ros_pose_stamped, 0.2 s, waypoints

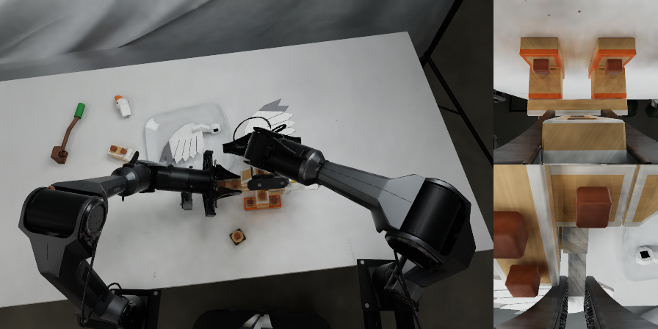R 325 -47 159, 50 -2 -87, 4 100 1, 12. L 263 26 73, -3 -86 -51, 100 -3 0, 31. Camera -20 -13 840, 40 1 -92, -11 -99 -6
right_pose: {position: {x: 0.3253, y: -0.0466, z: 0.1588}, orientation: {x: 0.021, y: 0.966, z: -0.002, w: 0.257}}
right_gripper: {position: 0.0117}
left_pose: {position: {x: 0.2629, y: 0.0261, z: 0.0728}, orientation: {x: 0.623, y: 0.604, z: -0.356, w: 0.346}}
left_gripper: {position: 0.0310}

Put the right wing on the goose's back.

right_pose: {position: {x: 0.3242, y: -0.0565, z: 0.1588}, orientation: {x: 0.021, y: 0.967, z: -0.024, w: 0.253}}
right_gripper: {position: 0.0000}
left_pose: {position: {x: 0.2631, y: 0.0281, z: 0.0728}, orientation: {x: 0.622, y: 0.606, z: -0.354, w: 0.347}}
left_gripper: {position: 0.0000}
